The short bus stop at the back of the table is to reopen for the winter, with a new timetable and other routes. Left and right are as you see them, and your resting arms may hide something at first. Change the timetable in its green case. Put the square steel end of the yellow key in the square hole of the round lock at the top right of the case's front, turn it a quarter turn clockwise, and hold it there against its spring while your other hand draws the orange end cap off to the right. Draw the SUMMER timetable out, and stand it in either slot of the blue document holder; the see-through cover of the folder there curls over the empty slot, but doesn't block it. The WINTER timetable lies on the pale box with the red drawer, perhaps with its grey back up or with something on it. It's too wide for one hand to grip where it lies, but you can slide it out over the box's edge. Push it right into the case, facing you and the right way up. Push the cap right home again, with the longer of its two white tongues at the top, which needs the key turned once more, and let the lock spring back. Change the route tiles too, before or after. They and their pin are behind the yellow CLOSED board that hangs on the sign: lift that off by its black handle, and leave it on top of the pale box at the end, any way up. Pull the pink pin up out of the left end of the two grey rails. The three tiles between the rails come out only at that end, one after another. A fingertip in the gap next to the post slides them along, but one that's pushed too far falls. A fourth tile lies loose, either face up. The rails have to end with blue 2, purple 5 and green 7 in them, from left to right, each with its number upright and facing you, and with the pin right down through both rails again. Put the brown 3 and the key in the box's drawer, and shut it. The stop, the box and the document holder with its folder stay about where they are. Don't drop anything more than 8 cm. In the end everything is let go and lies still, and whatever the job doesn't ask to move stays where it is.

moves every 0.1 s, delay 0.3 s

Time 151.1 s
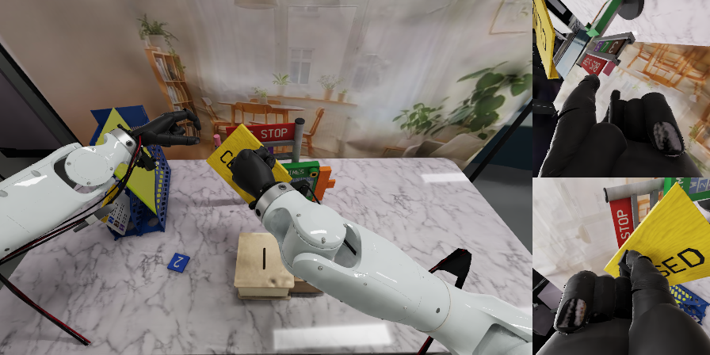C548 R493593345496567574566557451009e584606261 L452594372596525511489498599035e383577258

R508524487486510508495
R508525486485510507495
R507525484484510507495e482514483
R507523482485510508495e481514483
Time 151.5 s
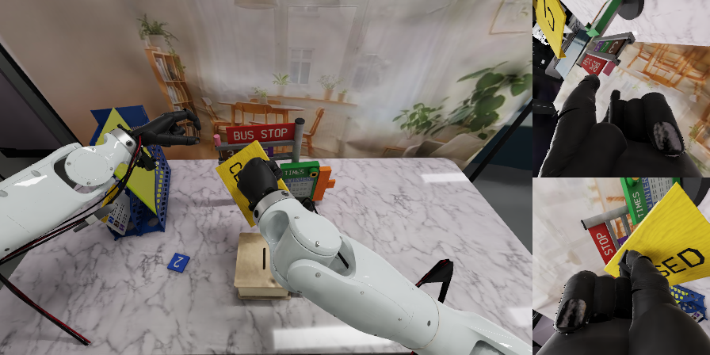C548 R497601342498579561552553433009e580610257 L452594372596525511489498599035e383577258

R506524480484510507495
R506524479484510507495
R504522478484510507495
R504523475484510506495
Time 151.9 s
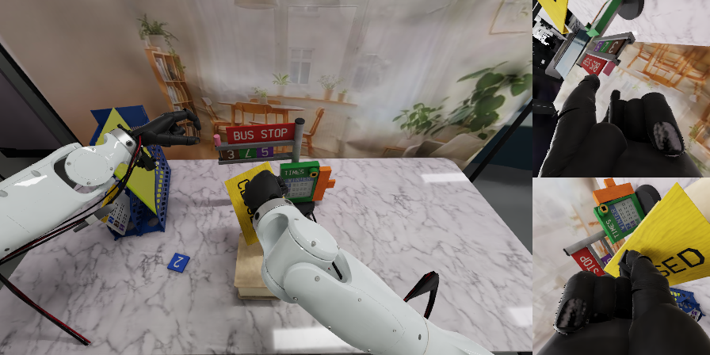C548 R501613335497591540535539415009e573616250 L452594372596525511489498599035e383577258

R503522474484509506495
R504523474484509506495
R504522476484509506495
R503524482488506505495
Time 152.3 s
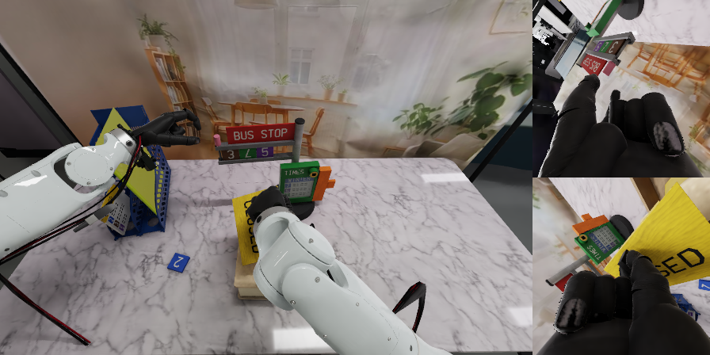C548 R503622325494598519519520404009e567619245 L452594372596525511489498599035e383577258

R502524490493504503495e492504480
R502519494496502501495e493504482
R500516496
R500515499
